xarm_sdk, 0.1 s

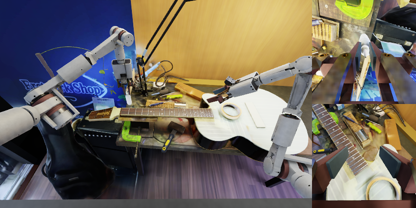R 589 -262 215, 38 50 -78, 79 -62 -1, 60. L 703 152 134, 0 1 -100, -12 99 1, 15. Base. Head 0 48. Camera 113 -1 696, 67 -1 -75, -1 -100 0
right.set_servo_cartesian([589.2, -261.8, 215.2, -179.2, -38.7, 51.3])
right.set_gripper_position(650)
left.set_servo_cartesian([703.1, 152.4, 133.7, 179.7, 0.2, -173.0])
left.set_gripper_position(166)
base.move(0.0, 0.0, 0.0)
head.move(0.0, 47.9)

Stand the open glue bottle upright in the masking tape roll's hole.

right.set_servo_cartesian([590.5, -208.9, 218.6, -179.3, -47.8, 52.5])
right.set_gripper_position(657)
left.set_servo_cartesian([692.3, 147.7, 180.4, 179.4, 0.1, -163.0])
left.set_gripper_position(0)
head.move(0.0, 47.8)
